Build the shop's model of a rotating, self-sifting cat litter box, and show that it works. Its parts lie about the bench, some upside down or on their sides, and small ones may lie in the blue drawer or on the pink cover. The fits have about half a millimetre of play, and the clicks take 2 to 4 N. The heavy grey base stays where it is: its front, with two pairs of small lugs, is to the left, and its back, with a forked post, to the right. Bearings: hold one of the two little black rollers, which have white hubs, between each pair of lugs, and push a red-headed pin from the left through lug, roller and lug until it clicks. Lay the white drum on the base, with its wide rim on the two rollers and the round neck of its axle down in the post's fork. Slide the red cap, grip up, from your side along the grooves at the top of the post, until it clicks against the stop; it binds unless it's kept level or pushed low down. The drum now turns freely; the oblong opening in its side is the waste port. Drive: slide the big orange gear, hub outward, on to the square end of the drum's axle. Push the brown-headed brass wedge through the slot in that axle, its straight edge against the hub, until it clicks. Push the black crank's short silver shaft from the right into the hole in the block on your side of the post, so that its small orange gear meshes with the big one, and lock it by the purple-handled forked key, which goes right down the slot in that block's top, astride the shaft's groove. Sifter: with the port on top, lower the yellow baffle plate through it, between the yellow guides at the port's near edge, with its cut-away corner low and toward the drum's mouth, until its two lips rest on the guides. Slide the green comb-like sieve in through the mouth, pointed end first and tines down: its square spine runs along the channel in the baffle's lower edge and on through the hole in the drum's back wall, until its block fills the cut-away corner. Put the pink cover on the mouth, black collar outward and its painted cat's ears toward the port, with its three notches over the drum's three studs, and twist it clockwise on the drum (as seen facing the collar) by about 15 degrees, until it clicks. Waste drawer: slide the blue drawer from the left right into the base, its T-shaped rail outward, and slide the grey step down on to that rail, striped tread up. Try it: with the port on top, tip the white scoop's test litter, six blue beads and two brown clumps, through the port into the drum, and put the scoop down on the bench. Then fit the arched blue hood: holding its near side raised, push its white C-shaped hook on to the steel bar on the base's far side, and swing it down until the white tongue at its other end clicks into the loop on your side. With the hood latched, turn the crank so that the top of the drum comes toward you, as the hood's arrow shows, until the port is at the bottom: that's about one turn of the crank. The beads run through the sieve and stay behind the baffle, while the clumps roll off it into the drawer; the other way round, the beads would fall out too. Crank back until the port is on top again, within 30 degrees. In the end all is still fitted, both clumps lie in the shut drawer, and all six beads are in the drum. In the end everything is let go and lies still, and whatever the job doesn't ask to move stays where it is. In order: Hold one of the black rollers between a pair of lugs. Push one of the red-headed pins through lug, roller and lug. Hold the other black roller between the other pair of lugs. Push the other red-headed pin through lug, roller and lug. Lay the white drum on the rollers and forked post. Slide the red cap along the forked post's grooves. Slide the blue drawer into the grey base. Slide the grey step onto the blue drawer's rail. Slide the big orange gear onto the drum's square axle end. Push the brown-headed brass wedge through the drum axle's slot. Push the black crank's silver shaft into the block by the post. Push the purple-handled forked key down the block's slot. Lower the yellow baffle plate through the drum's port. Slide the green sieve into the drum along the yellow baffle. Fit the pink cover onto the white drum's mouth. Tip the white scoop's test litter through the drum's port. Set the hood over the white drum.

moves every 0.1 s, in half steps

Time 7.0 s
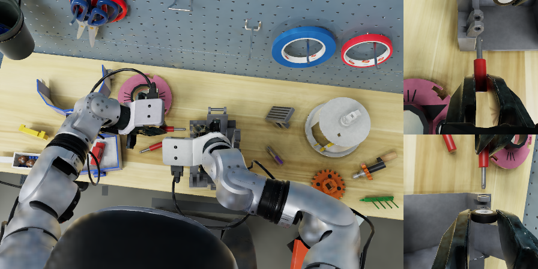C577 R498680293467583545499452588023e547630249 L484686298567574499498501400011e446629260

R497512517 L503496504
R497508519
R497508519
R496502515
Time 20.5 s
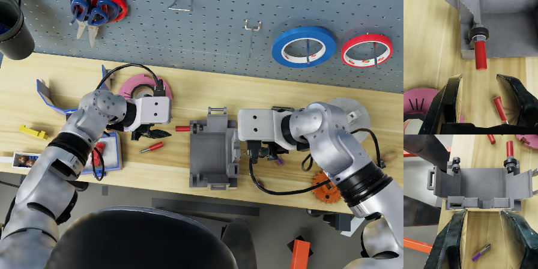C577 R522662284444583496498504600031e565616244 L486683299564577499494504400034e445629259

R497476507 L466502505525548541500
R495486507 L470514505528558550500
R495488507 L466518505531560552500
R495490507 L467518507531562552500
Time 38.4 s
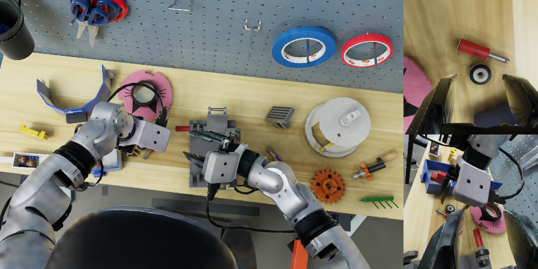C577 R494664286411528537521454586037e555635230 L469696292517598497471502404045e443631257

L496520499
L497516496
L497514496
L499514496
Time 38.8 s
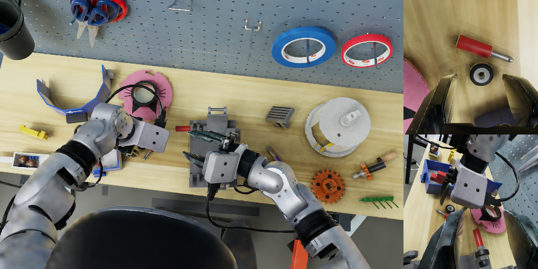C577 R494664286411528537521454586037e555635230 L469699292517598497471502404045e444631257

L499510496
L501506496
L502502498
L502502498
L501502496
L501504496
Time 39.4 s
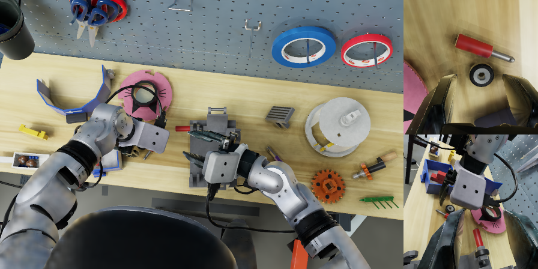C577 R494664286411528537521454586037e555635230 L469699292517598497470502404045e445631258

L502502498
hold
hold
hold
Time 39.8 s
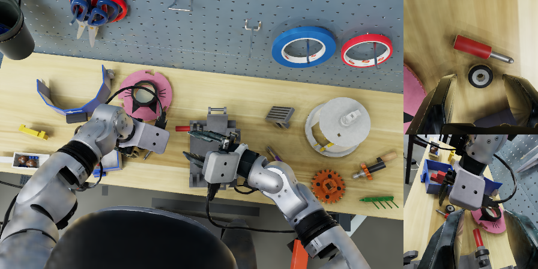C577 R494664286411528537521454586037e555635230 L469700291517598496470501405045e445631258

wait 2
L502500500
hold
L502500500500498500472
L502500500500498500472
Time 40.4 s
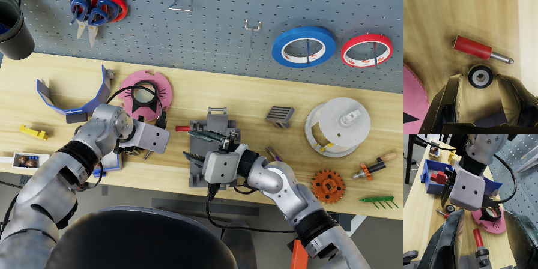C577 R494664286411528537521454586037e555635230 L469700291517598496471501404029e445631258

L502500500500500500484
L502500500500500500495
L500500500500500500495
L500500500500500500495
L500500500500500500505
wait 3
L500490500
L500480500
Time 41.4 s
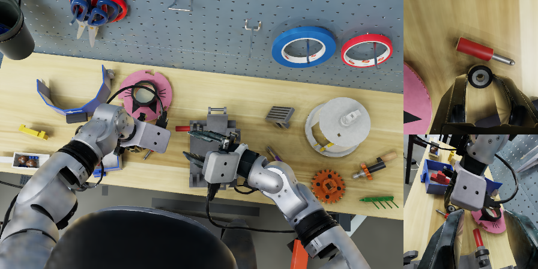C577 R494664286411528537521454586037e555635230 L469699292517598497471502404023e444631257

L500464498497492494500
L499452496494482487500
L509446494485460468500
L517444493478444451500
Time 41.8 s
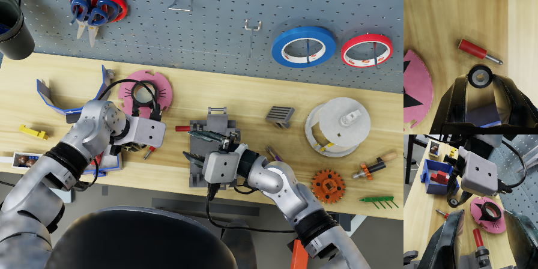C577 R494664286411528537521454586037e555635229 L470691290529596494485498401023e440630254

R480504499505508493500 L519442495474432441500
R461506496508514487500 L518440497474428439500
R441508495513518480500 L518438499474428439500
R432508495516520475500 L516438501474428439500
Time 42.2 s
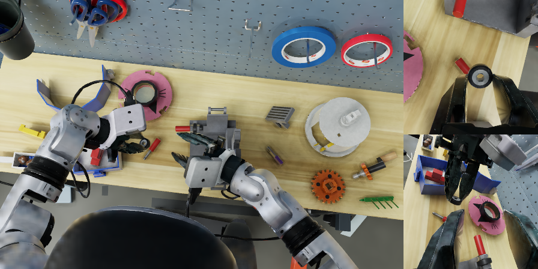C577 R487664285417532546525449582037e552637228 L474682289562579499524480405023e436633247

R447510496513516480500 L518436501474428439500
R465508496512512484500 L514438502474428439500
R483506497507506491500 L511442502477436447500
R489502494 L507450503480444453500
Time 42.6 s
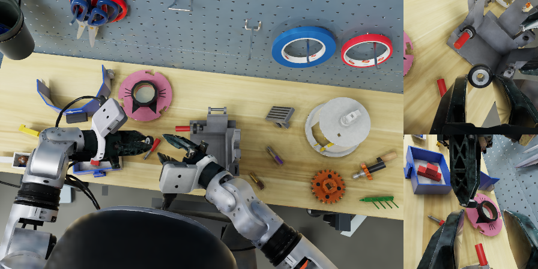C577 R482666285424537553526442577037e547640226 L477673288582555518548453426023e437636238

R491498495 L503462504485460468500
R491498495 L498474502490472477500
R491498495 L496488501494486491500
R493498495 L497496496497494494500
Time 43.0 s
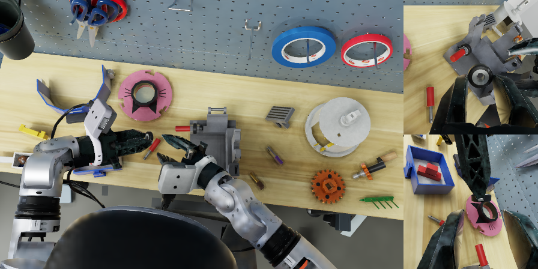C577 R482666285424537553526442577037e547640226 L478668289584546529553443437023e439638234

R493498497 L497500496
R495498497 L499500496
L499502494
L499502494
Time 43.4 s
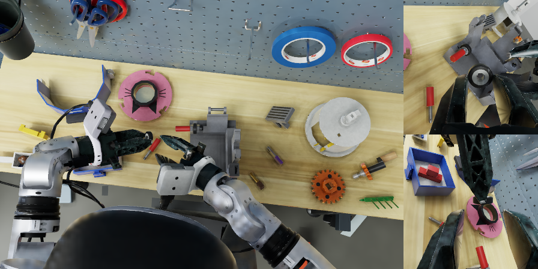C577 R481666285423536553526442577037e547640226 L478668289584545529553443437023e439638234

L499500496
hold
hold
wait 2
R489506508500498498500
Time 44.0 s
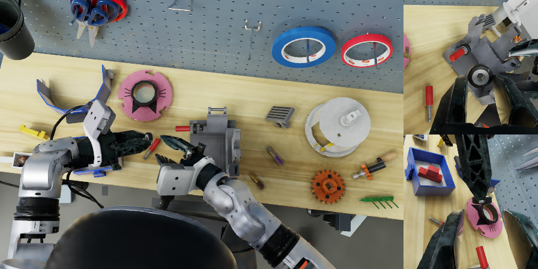C577 R481665285423536553526442577037e546640227 L478668289584545529552442437023e439638233

R482510513
R480514515
R486516512
R486510512
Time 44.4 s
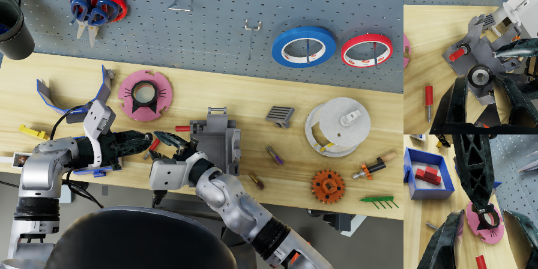C577 R477667287423537553525442577037e543641229 L478668289584545529552442437023e439638233

R487508510
R487508510
R487508510
R487508510
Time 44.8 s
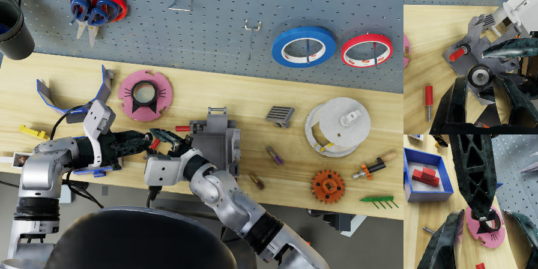C577 R475668289423537553525442577037e541641231 L478668289584545529552442437023e439638233

R493506505
R496504503
hold
R498500502500498500463
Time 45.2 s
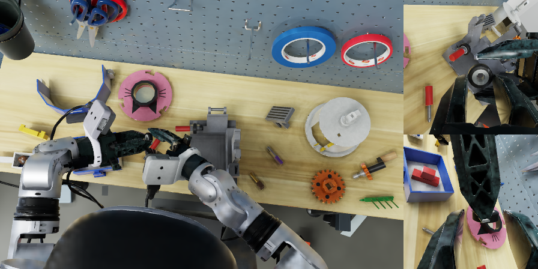C577 R475669289424537553525442577030e540641232 L478668289584545529552442437023e439638233

R498498502500498500463
R498500500500498500477
R498500500500500500477
R498500500500500500477
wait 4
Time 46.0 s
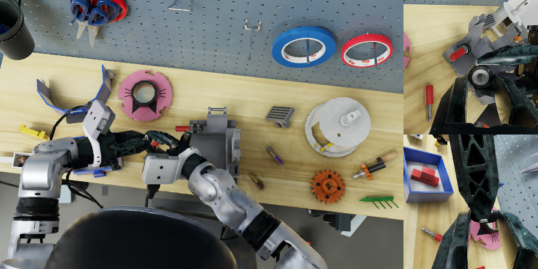C577 R474669289423537552525442577023e540641232 L477668289584545529553442438023e439638233

L502500500500500500514
L502500500500500500513
L502500500500500500508
hold
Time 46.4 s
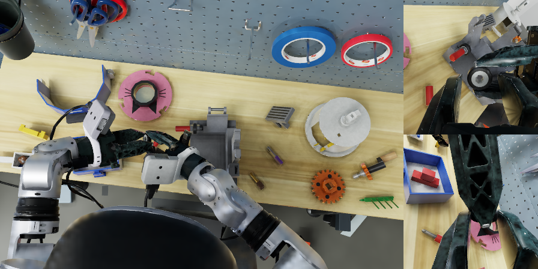C577 R474669289423537552525442577023e540641232 L478668289584545529552443437035e439638233

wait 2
L489496496
L479492493
L474488492
L481490497
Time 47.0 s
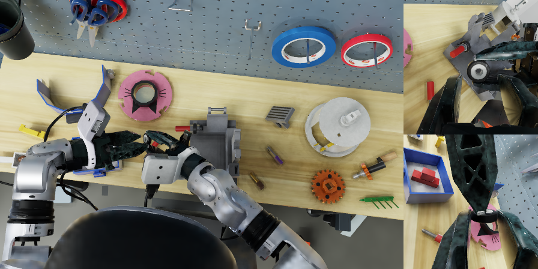C577 R474669289423537552525442577023e540641232 L475667288584545529552442437035e437637232

L486490498
L484492499
L479492497
L479492495
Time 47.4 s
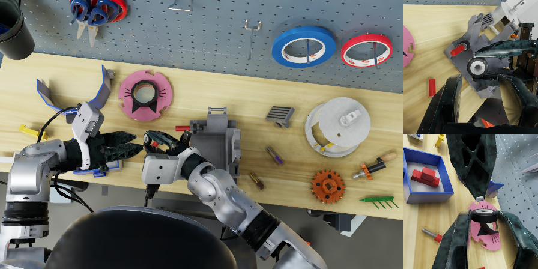C577 R474669289423537552525442577023e540641232 L473666287585545529552442437035e436637232

L481490495
L486492498
L490494500
L492498501
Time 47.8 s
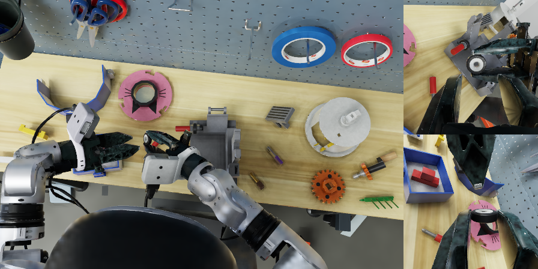C577 R474669289423537552525442577023e540641232 L472665286585545529552442437035e435636231

L492498501
L492500501
L492500501
L496500501
hold
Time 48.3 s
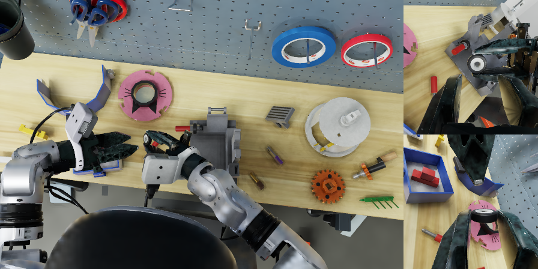C577 R474669289423537552525442577023e540641232 L471665287584545529552442437035e435636231

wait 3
R516498497487496492490
R529496493473494484490
R548490486453492475490
R560486482438490469490
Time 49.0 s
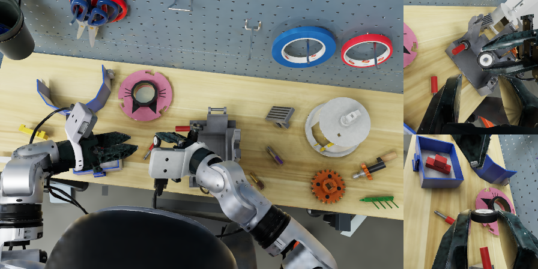C577 R481669288427556540514455588023e544639235 L471665287584545529552442437035e435636231

R569486479430490467490
R571490474426490466490
R574492472425490464490 L505516505497500519500
R577492473425492464490 L510534513492502536500
